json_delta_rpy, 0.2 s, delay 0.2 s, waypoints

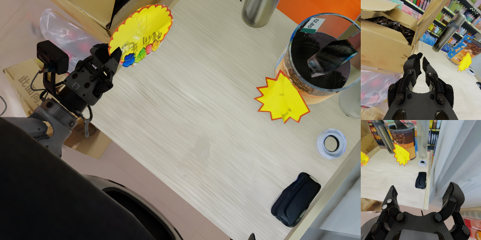R 252 -244 143, 96 14 -26, 15 -99 2, 121. L 349 236 87, 100 -1 -2, 0 -90 44, 0. Camera 210 -40 1023, 12 10 -99, 63 -78 0

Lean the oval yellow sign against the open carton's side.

{"left": {"position": {"x": 0.3, "y": 0.4, "z": -1.2}, "rotation": {"roll": -0.2, "pitch": -0.1, "yaw": 0.2}}}
